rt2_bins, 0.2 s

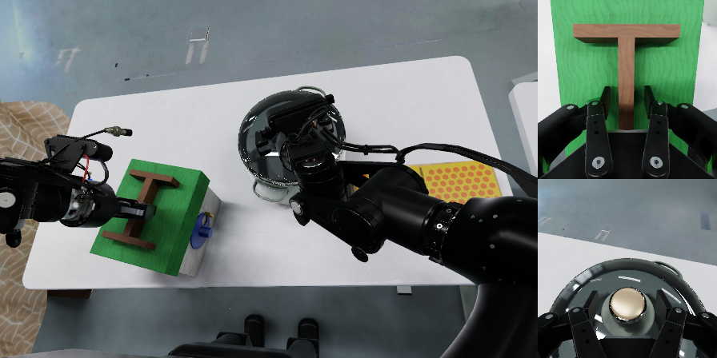R 525 -96 189, 78 30 -55, 36 -93 0, 70. L 323 179 184, 25 -3 -97, -15 -99 -1, 43. Camera 166 -195 726, 38 20 -90, 10 -98 -18

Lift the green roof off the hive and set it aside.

0 128 128 127 128 128 128 50 128 128 128 129 128 128 255
